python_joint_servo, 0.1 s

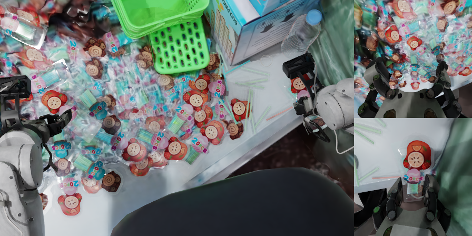R joints -40 -23 1 -91 -10 22 31, 344 -385 20, 27 -2 -96, 14 -99 6, 56. L joints 82 -78 -84 -106 76 -1 -70, 454 246 166, 55 -9 -83, -15 -99 0, 120. Camera 181 8 1123, 19 -5 -98, -27 -96 0
right.servo_j([-0.703, -0.396, 0.025, -1.587, -0.167, 0.389, 0.540])
right.gripper.move(0.056)
left.servo_j([1.427, -1.358, -1.473, -1.843, 1.322, -0.010, -1.222])
left.gripper.move(0.120)

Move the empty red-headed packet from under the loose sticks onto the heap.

right.servo_j([-0.697, -0.377, 0.030, -1.616, -0.169, 0.397, 0.553])
right.gripper.move(0.057)
